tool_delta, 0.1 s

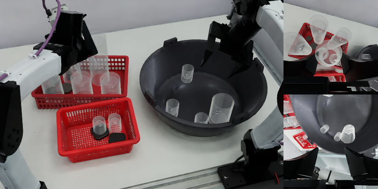R 215 672 750, -31 91 27, 92 36 -17, 83. L -189 676 822, -11 47 87, 92 -28 27, 65. Camera 885, 0 72 69, 100 0 0

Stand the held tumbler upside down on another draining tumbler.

R477548530471490502499 L522497501507511512459
